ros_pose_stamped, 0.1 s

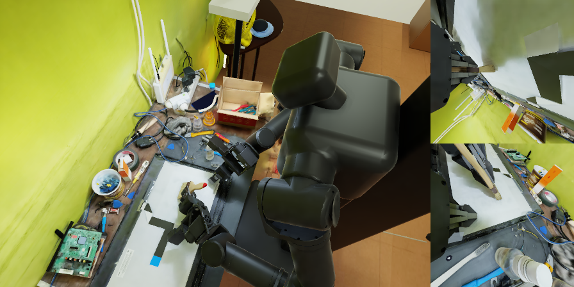R 265 50 31, 48 31 -82, -17 -89 -43, 0. L 331 141 60, 54 -66 -53, 75 9 65, 12. Camera 95 436 1009, 20 -48 -85, -93 -37 0
right_pose: {position: {x: 0.2653, y: 0.0500, z: 0.0315}, orientation: {x: -0.945, y: 0.136, z: -0.224, w: 0.196}}
right_gripper: {position: 0.0000}
left_pose: {position: {x: 0.3306, y: 0.1408, z: 0.0605}, orientation: {x: 0.675, y: 0.556, z: -0.003, w: 0.485}}
left_gripper: {position: 0.0122}

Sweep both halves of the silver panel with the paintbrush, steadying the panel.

right_pose: {position: {x: 0.2640, y: 0.0483, z: 0.0286}, orientation: {x: -0.947, y: 0.136, z: -0.221, w: 0.192}}
left_pose: {position: {x: 0.3048, y: 0.1452, z: 0.0692}, orientation: {x: 0.675, y: 0.561, z: -0.005, w: 0.479}}
left_gripper: {position: 0.0000}
